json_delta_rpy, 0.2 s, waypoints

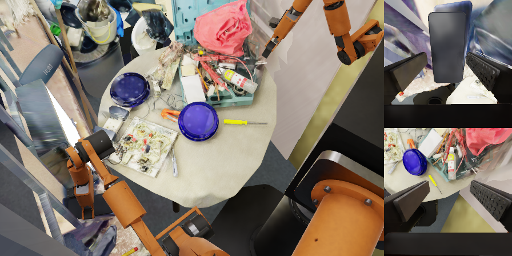R 372 -407 344, 24 0 -97, 0 -100 0, 73. L 551 347 180, 9 10 -99, 72 -70 0, 70. Camera 97 430 1202, 31 -42 -86, -81 -59 0

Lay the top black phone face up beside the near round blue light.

{"right": {"position": {"x": -0.1, "y": 0.0, "z": 0.0}}, "left": {"position": {"x": 0.2, "y": -1.6, "z": -1.8}, "rotation": {"roll": -0.1, "pitch": 0.0, "yaw": 0.3}, "grip": 0.99}}
